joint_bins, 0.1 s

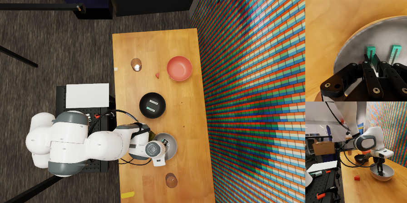R joints 8 28 -15 -131 0 169 32, 568 -87 22, 17 -13 -98, 59 81 -1, 16. Camera 502 87 1246, 0 11 -99, 100 1 1

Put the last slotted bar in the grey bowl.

128 128 128 128 128 128 128 0
